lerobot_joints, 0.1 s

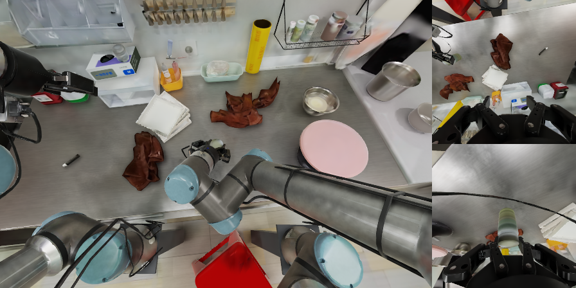R joints 137 -85 132 -158 -131 60, 353 11 152, 66 -25 -71, 35 94 0, 50. L joints 71 -126 113 -103 -82 -15, 376 357 415, 47 -1 -88, 3 100 1, 87. Camera 77 10 746, 43 1 -90, 1 -100 0
{"right_j1.pos": 136.9, "right_j2.pos": -84.5, "right_j3.pos": 131.7, "right_j4.pos": -158.1, "right_j5.pos": -130.6, "right_j6.pos": 59.6, "right_grip.pos": 58, "left_j1.pos": 71.3, "left_j2.pos": -126.2, "left_j3.pos": 112.6, "left_j4.pos": -103.5, "left_j5.pos": -82.0, "left_j6.pos": -14.9, "left_grip.pos": 100}

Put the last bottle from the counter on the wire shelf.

{"right_j1.pos": 130.8, "right_j2.pos": -81.0, "right_j3.pos": 122.8, "right_j4.pos": -154.3, "right_j5.pos": -129.4, "right_j6.pos": 56.7, "right_grip.pos": 12, "left_j1.pos": 71.3, "left_j2.pos": -126.2, "left_j3.pos": 112.6, "left_j4.pos": -103.5, "left_j5.pos": -82.0, "left_j6.pos": -14.9, "left_grip.pos": 100}
